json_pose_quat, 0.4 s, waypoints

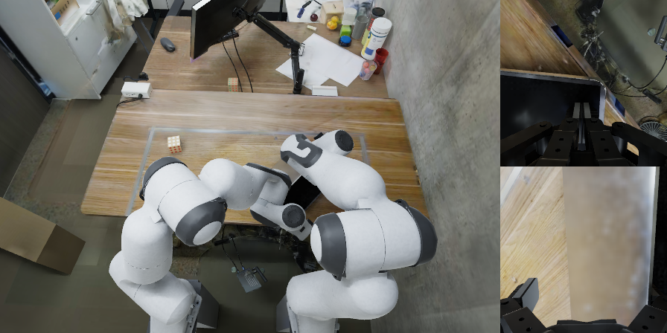R 494 -181 179, 28 31 -91, -62 -67 -42, 85. L 314 -154 39, 32 -3 -95, -71 65 -26, 1. Camera -118 -31 1207, 50 3 -87, 5 -100 0
{"right": {"position": [0.494, -0.181, 0.179], "rotation": [0.199, -0.911, 0.354, -0.074], "gripper": 0.085}, "left": {"position": [0.314, -0.154, 0.039], "rotation": [0.142, -0.411, 0.897, -0.082], "gripper": 0.001}}

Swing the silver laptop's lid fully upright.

{"right": {"position": [0.538, -0.129, 0.224], "rotation": [0.164, -0.917, 0.357, -0.064]}, "left": {"position": [0.314, -0.154, 0.035], "rotation": [0.140, -0.411, 0.897, -0.081], "gripper": 0.000}}
